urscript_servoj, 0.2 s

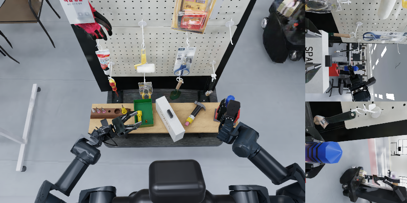R joints -5 -59 20 -132 -79 19 -71, 488 -321 334, 86 -33 -39, -35 -94 1, 34. L joints 5 54 -20 -111 47 -9 -37, 419 139 322, 42 -91 4, -91 -42 -2, 50. Camera 15 48 1322, 44 1 -90, -1 -100 -2
servoj([-0.0934, -1.0339, 0.3451, -2.3057, -1.3803, 0.3342, -1.2442]) # right
rq_move(174) # right
servoj([0.0868, 0.9435, -0.3507, -1.9382, 0.8184, -0.1642, -0.6398]) # left
rq_move(135) # left

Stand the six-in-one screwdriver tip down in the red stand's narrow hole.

rq_move(255) # right
servoj([0.0915, 0.9491, -0.3594, -1.9201, 0.8099, -0.1530, -0.6460]) # left
